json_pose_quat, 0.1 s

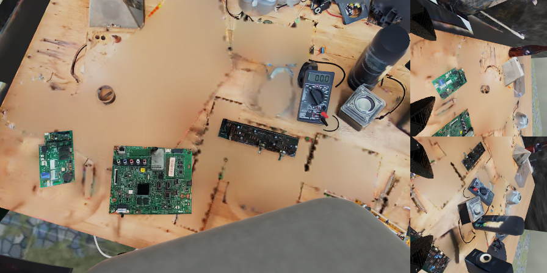R 262 -432 171, 73 32 -61, 40 -92 -1, 89. L 262 446 176, 74 -29 -61, -37 -93 0, 88. Camera 149 16 964, 27 -1 -96, -3 -100 0
{"right": {"position": [0.262, -0.432, 0.171], "rotation": [0.094, -0.877, -0.182, -0.434], "gripper": 0.089}, "left": {"position": [0.262, 0.446, 0.176], "rotation": [0.083, 0.880, -0.170, 0.436], "gripper": 0.088}}

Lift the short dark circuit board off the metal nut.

{"right": {"position": [0.285, -0.383, 0.155], "rotation": [0.109, -0.874, -0.238, -0.410], "gripper": 0.067}, "left": {"position": [0.285, 0.397, 0.164], "rotation": [0.091, 0.880, -0.211, 0.416], "gripper": 0.047}}
